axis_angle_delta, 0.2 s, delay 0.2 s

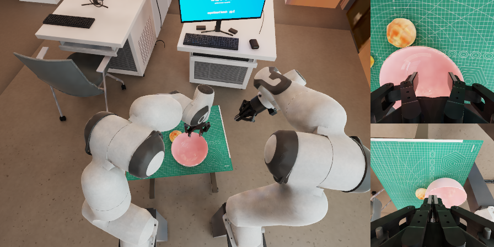R 428 -271 262, -5 59 -81, -100 -5 2, 1. L 409 -56 153, -12 12 -99, 6 -99 -13, 49. Camera -94 14 1134, 50 -2 -86, -6 -100 -2

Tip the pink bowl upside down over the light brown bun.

right position: 2.6 0.2 -1.9; rotation: 1.00 -0.01 0.05 9.4; gripper: 0.0
left position: -2.7 -4.1 0.5; rotation: 0.59 -0.80 0.11 3.7; gripper: 3.8
